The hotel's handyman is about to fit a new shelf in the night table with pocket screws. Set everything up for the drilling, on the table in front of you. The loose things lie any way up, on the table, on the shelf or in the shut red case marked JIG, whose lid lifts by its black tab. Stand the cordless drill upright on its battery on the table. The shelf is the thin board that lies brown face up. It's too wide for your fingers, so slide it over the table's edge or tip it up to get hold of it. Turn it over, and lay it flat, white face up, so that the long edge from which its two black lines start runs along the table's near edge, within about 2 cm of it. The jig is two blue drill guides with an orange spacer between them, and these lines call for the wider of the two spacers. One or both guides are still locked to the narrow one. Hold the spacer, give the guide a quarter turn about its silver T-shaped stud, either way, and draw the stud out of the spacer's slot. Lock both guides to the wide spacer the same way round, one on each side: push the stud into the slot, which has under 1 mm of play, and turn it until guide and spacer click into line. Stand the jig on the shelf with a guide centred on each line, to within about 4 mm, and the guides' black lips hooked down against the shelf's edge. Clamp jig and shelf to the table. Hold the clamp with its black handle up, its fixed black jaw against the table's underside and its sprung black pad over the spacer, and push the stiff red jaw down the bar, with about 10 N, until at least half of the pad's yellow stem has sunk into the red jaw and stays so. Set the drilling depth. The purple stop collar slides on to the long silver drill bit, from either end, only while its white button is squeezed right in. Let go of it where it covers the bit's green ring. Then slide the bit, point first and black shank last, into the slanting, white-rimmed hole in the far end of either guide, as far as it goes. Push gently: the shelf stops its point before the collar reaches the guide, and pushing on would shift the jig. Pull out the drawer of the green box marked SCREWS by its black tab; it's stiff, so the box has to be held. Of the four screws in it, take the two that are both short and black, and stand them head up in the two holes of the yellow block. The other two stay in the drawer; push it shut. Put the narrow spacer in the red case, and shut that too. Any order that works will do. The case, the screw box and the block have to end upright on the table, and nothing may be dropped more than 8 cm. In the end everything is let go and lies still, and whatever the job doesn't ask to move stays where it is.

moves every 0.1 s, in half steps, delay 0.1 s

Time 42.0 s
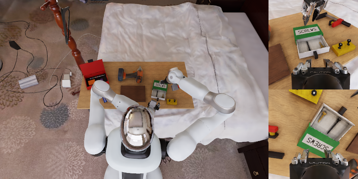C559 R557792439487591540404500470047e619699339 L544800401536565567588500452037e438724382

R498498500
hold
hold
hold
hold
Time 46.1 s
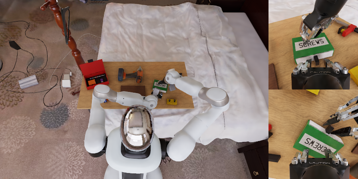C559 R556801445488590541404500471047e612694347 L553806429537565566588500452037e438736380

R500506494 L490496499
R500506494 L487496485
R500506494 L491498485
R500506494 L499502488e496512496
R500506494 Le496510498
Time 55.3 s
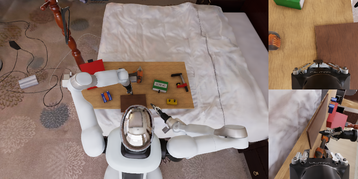C559 R531799390442521578468405502043e635722304 L494810421526597500500500400000e416688372

R469548432505516538500e474614534
R476540445506516536500e470622506
R481542449506516534500
R488524475505510518500
R496512494
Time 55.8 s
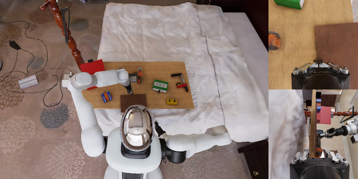C559 R524809374449501586500400501042e629746313 L494810421526597500500500400000e416688372

R503494512
R503492510
R503492510
R503492510
R503494508
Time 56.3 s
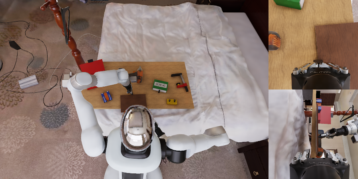C559 R524810374450500587501400500042e628749312 L494810421526597500500500400000e416688372

R500496506
R500498504
hold
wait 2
R488498533500498500500
R474498566500496500500
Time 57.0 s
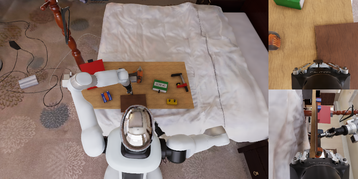C559 R524810374450499587500400499042e628748312 L494810421526597500500500400000e416688372

R471492572
R474496556e491514509
R484500529e497512492
R495502510
R498504500498500500460
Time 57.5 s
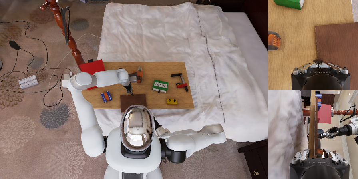C559 R519809388449499586500400499042e625751317 L494810421526597500500500400000e416688372

R498504498498500500460
R498502498498500500470
R498500498498500500490
R500500498500500500493
R500500498500500500493
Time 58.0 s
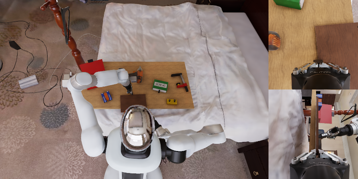C559 R518809388449500586500400500008e625751317 L494810421526597500500500400000e416688372

R500500498500500500493
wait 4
L498468506500500498514
L497434512500500496506
L486428505502498474506
L475442492505496454500
R500470500e514486477 L454458471502494444508
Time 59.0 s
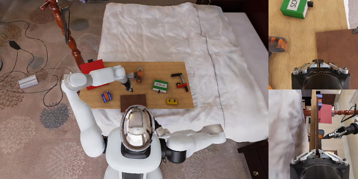C559 R518809388449500586500400500008e625751317 L494800422534594501499501400005e411685368

R500438500e524470466 L460456465502498440508
R501420508490498505493 L456456465502496436512
R497420514482494505493 L453460463502496436508
R494420524468490508493 L453462463502496438512
R490426529455488511493e532410444 L456458467502496438509
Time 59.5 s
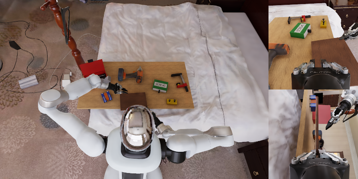C559 R518798389446510584501401513008e632739309 L483786414582557505504503400019e376701345

R490418533451486511493e526418438 L454460471502494436513e454580439
R490416535451486511493 L450462475502494438509e469578454
R490414537451486511493 L448464473500494438512
R491416539451484511493 L450460475502494438508
R495418542453484509493 L467488486502496466505
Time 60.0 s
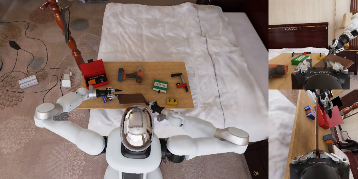C559 R516785394434544561505422562008e636723301 L472773405600501508508501400036e367718333

R499422550453486509493 L488510499500498494500e495530488
R497424548453486509493 L498500504e495524486
R495418550453488511493 L500504498
R496418552451488511492 L502508496
R496420554449488511491e459510607 L502508494
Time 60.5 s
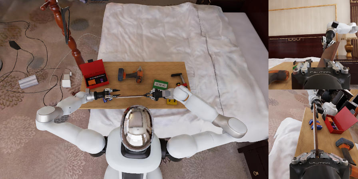C559 R514770399424560523498462593010e633720315 L469772405599492510510501401039e366724331

R496422556449490511491e449512610 L502504496
R494422557447492514491 Le497518488
R499450542471496510490 Le497518488
R504474534496502504491
R505490516
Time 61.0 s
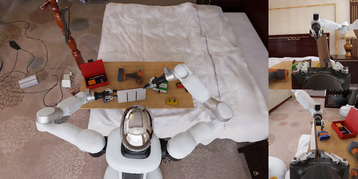C559 R512757406419558492490500599010e623721337 L469772405599492510510501400039e366726330

R503492512
R503492512
R503492512
R503494510
R503496508
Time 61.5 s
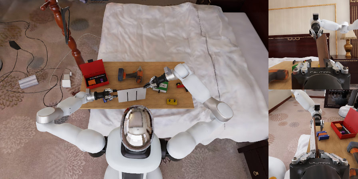C559 R513757407419558492490499600010e623721337 L470772405599492509510501400039e366726330

R500496506
R500498504
hold
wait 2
L524500500
L546500501500502498500
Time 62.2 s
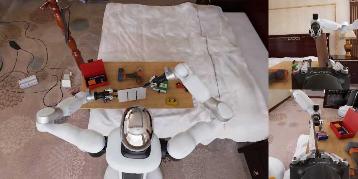C559 R513756408418558493491499600011e623721337 L470773405599493510510501401039e366726330

L556494498
R498500496 L552492498e509522511
R498500496 L532492500e502524500
R500500496 L516492503
L506492504500498498461
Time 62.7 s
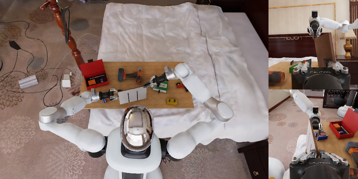C559 R513756408418557494491498600013e623721337 L479773405599492508509501400039e367729332

L504494504500498498461
L500496506500498498472
R500502496498500500489 L499496508502498498492
R500502498498500500490 L499496508
R500502498500500500490 L498496506
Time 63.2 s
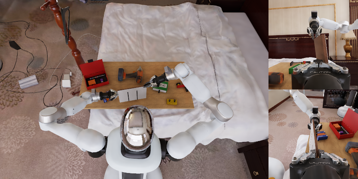C559 R513756408418557494491499600011e623721337 L480772404599491508509501400000e367730332

L498498504
L500498504
hold
hold
hold
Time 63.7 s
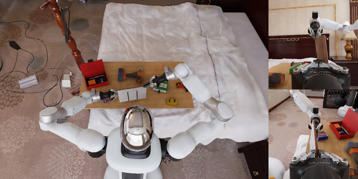C559 R513756408418557494491499600010e623721337 L480772405599491509509501400000e367730332

hold
R500514496
R501526490
R501536486
R501536486
R499534486
R501534486 Le497516490
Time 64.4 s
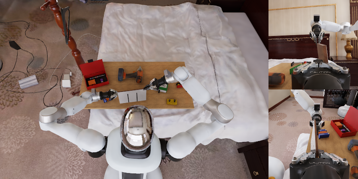C559 R513762406418557494491498600010e624723335 L480772405599491509509501400000e367730333

R501536484 Le497518488
R501536484
R499534484 L470504496
R499534486 L441502494
R499522492 L424508501
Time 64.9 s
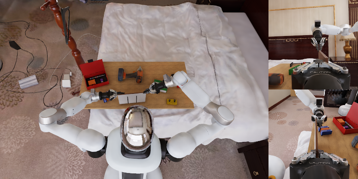C559 R513771402418557494491498600008e625725332 L477771404599490508508501400000e367732330

R500508494 L426510501e487512463
R500502496 L426508503e487514463
R500502494 L424506503
R500502494 L450504505
R500502496 L478506505
